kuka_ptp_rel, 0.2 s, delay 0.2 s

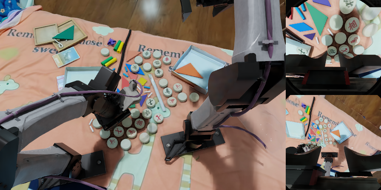R joints -11 86 111 -88 -4 -9, 276 -253 319, 45 -1 -89, -2 -100 1, 87. L joints -44 73 31 -33 11 27, 132 55 27, 5 -32 -95, -95 -30 5, 43. Camera -123 4 716, 43 -11 -90, -24 -97 0

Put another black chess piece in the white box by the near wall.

L: PTP_REL {A1 -0.20, A2 0.59, A3 -0.15, A4 0.52, A5 -0.04, A6 -0.20}
L: GRIP(44.0)
